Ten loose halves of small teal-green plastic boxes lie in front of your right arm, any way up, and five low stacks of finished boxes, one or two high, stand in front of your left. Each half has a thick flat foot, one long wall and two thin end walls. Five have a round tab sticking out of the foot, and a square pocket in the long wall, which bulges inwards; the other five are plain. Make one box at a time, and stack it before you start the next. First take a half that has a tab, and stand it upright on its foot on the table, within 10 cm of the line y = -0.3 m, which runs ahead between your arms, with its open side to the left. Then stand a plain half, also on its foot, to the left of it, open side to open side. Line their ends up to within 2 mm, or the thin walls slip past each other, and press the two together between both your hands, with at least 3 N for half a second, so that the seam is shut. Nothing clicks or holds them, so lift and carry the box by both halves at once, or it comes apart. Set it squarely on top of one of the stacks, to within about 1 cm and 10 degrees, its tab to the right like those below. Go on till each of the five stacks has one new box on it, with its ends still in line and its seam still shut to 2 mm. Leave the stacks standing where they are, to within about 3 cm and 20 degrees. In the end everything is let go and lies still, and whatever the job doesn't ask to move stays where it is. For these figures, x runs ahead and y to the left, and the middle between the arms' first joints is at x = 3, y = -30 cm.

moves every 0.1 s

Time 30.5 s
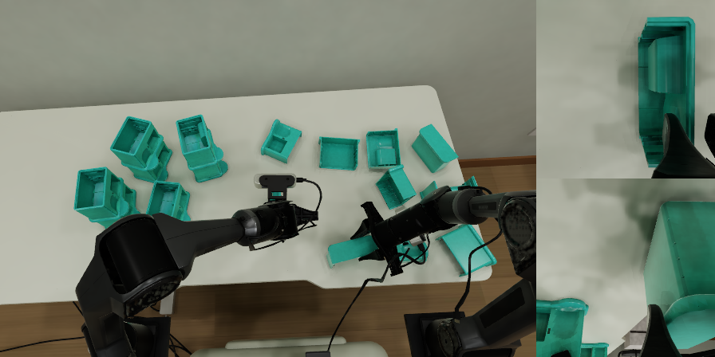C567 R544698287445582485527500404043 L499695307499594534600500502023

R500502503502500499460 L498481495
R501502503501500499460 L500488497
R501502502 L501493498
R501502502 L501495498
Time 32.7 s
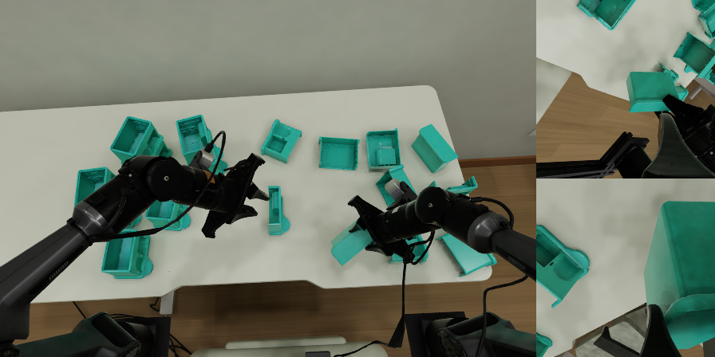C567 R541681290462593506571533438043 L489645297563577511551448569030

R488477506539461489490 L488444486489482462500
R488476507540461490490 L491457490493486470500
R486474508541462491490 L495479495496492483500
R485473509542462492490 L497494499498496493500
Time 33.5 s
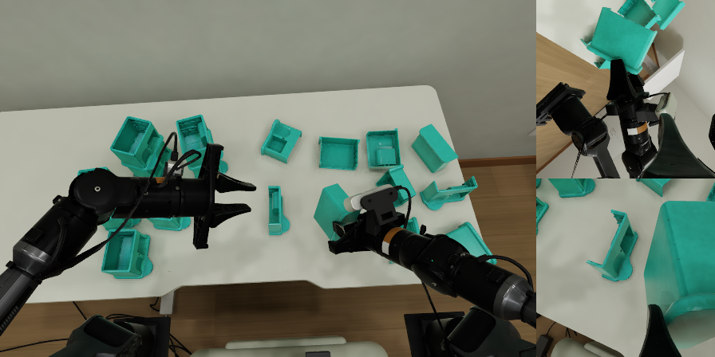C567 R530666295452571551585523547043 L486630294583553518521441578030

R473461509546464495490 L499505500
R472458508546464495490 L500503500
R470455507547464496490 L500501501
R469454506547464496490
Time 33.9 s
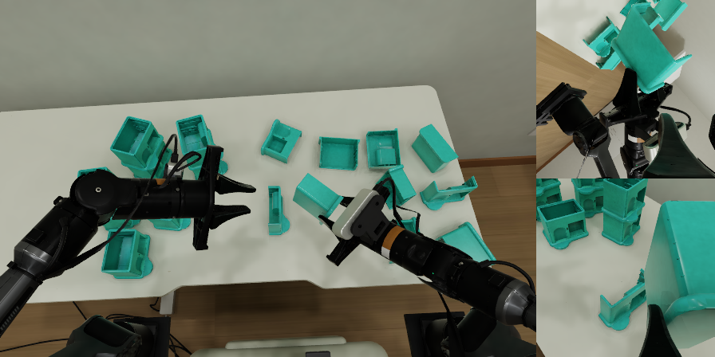C567 R521654297432546557558486580043 L486631294583554518521441578030

R469456504546464496490
R468457504544464496490
R474462504536470498490
R481469502528476499490
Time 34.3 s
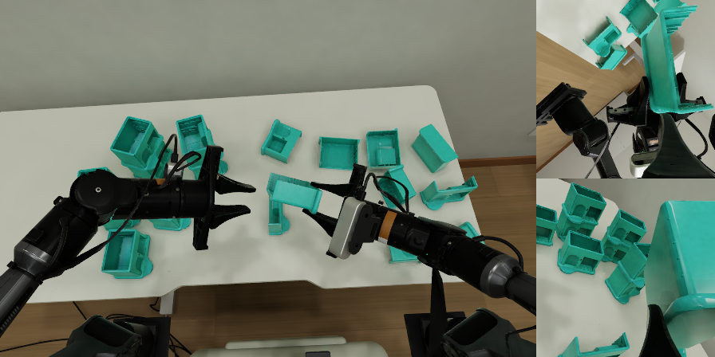C567 R511643298413526542524447581043 L486631294583554518521441578030

R491481501516487500490
R497489502508494500490
R500493503503499500490
R501494504
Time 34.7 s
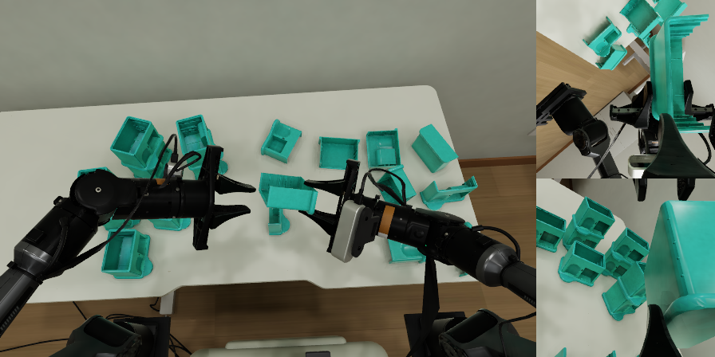C567 R509641298410522536517440578043 L486631294583554518521441578030

R501494504
R501494505
R501495504
R501496503
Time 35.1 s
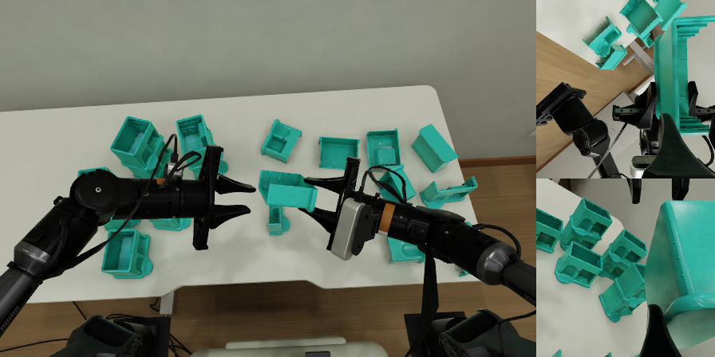C567 R509640299410522537517440578043 L486631294583554518521441578030

R501498502
hold
hold
hold
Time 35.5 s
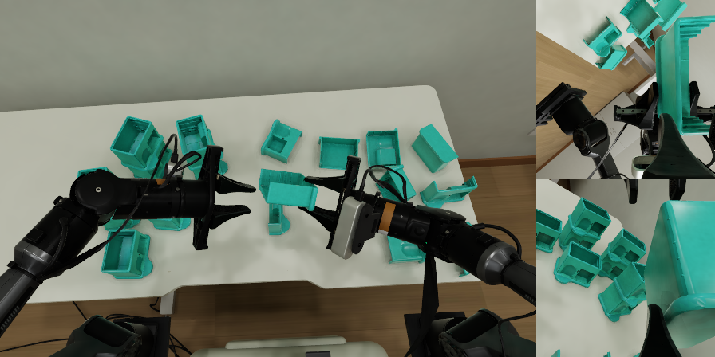C567 R509639299410522537518440578043 L486631294583554518521441578030

hold
hold
L509505502498499499500
L517510504497497498500
L525515506497497498500
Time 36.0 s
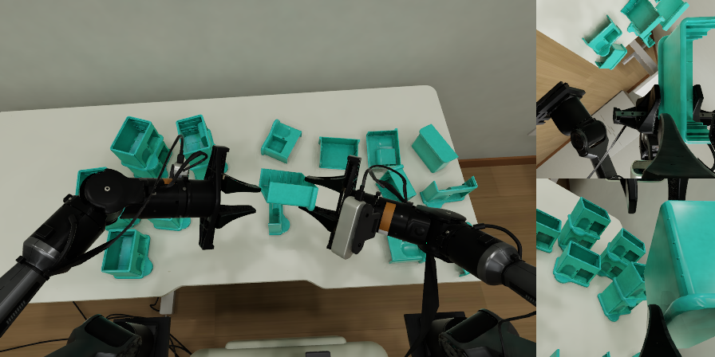C567 R509639299410522537518440578043 L489633294583553517520443580030

L529518508498497498500
L524514507
L517510505
L509505503501499500490
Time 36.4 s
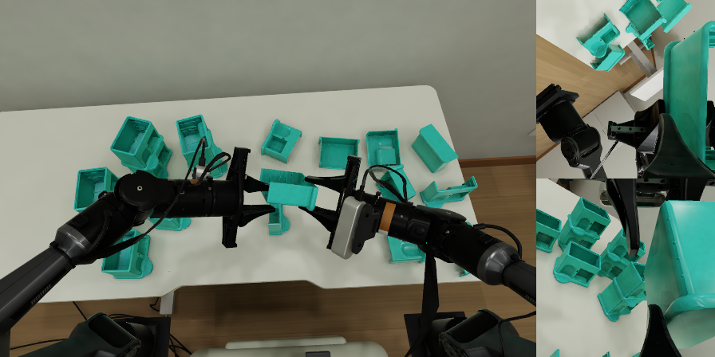C567 R509639299410522537518440578043 L496638296583552518518444581028

L505502501501499500490
L503501500500500500475
L502501500500500500479
L501501500500500500493
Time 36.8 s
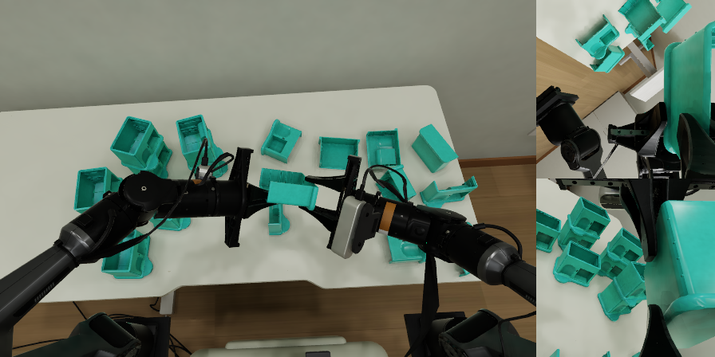C567 R509639299410522538518440578043 L497638297583552518518443580002

hold
hold
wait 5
R501500499501500501530
R502500499500500501530
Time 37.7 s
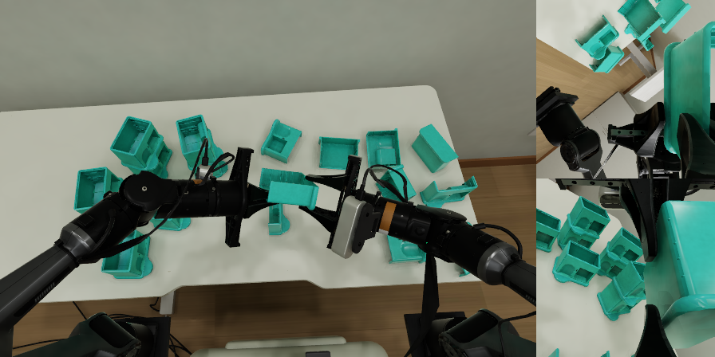C567 R509639299410522538518439577056 L497638297583552519517444581002

R511498495500500501525
R519496491499500501506 L499501500502501501498
R522511490492498499460 L493513503507504511498
R520527490486497497460 L487526505511508520498
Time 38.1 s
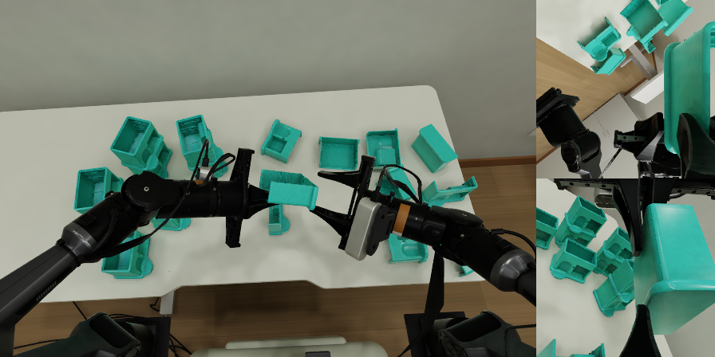C567 R515639298410522538518439577048 L497640297581556519520444580002

R508552497477495494460 L478542511517513532498
R497569505471495493474 L472554515521518542498
R490581510468494492487 L468556519523522545498
R487581513469494493500 L467555523524524546498
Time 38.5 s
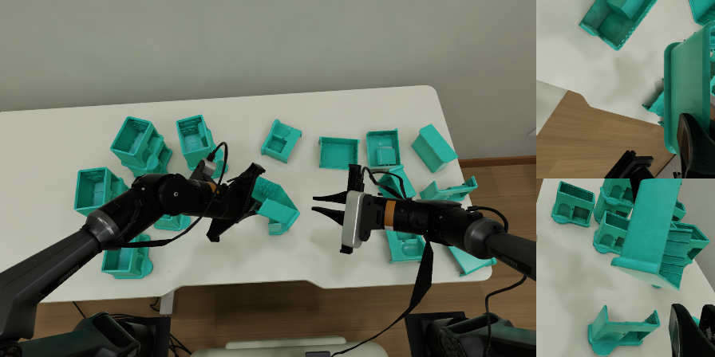C567 R515660301411539524509464593013 L488659299552584517562449560002

R486581514472494494500 L467553524524527545498
R485580513475495494500 L468550525524529544498
R485579511478495495500 L471547525522531541498
R485578509480494496500 L473546524520532539498
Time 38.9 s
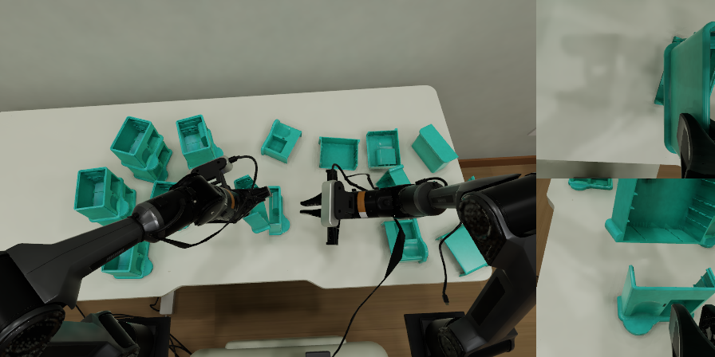C567 R511687307414550508503489599013 L477678305514596526595479524002

R488562505485495498500 L484543518514525530498
R490546501488496499500 L495539513510518521498
R493524497493498500500 L508534509506510510498
R496511495495499500500 L515532506504505504498
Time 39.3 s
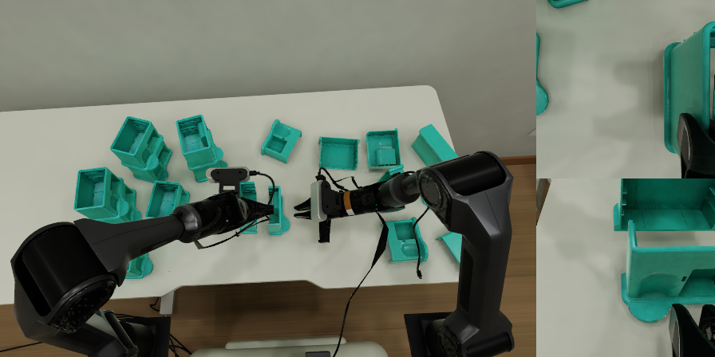C567 R508701310415553500500500600013 L476692308498594533600501504002

R497504494497499501500 L515524504503503501498
R498502494 L513517504
R498502494 L509507505
R498502494 L506500505
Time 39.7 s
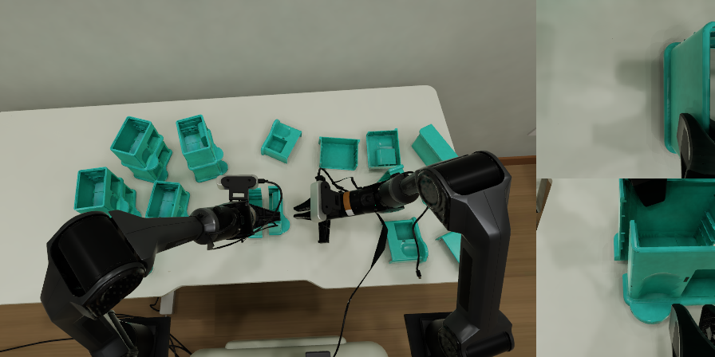C567 R508702309415552500500501600013 L478699308497594533600502503002

R499502495 L504496506
R499502496 L504496506
R500501497 L503496506
R500501498 L503496506
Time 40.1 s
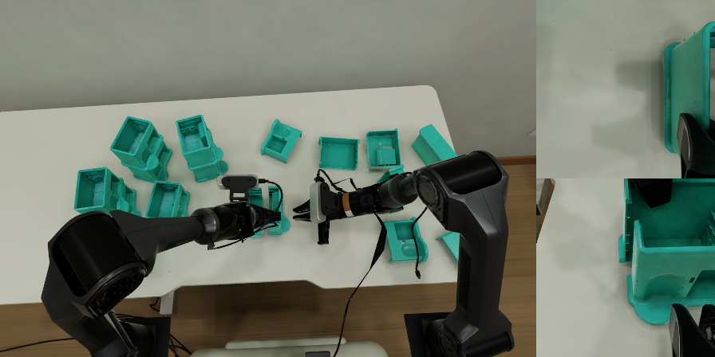C567 R508702309414552499500502600013 L479698308498594534600502503002

L503496505
L502497503
L501498502
hold
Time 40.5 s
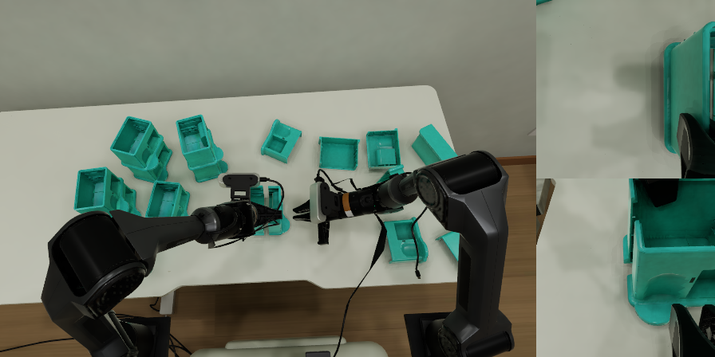C567 R508702309414552499500502600013 L479698309498594535600501502002

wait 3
L500502500
L501504501
L503506502
L505508502
L506507501
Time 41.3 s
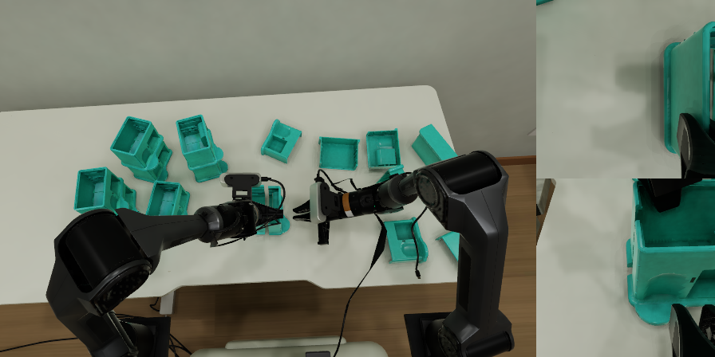C567 R508702308414552499500502600013 L480699310498594535600501502002

L507505500
L507503499
L506503499
L504502499
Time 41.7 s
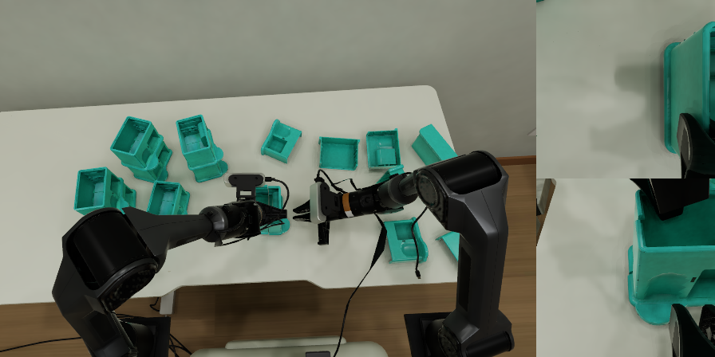C567 R508702308415552499500502600013 L482700310499593536600501502002

L502502499
L500502499
L500502498
L500502498
L500502498
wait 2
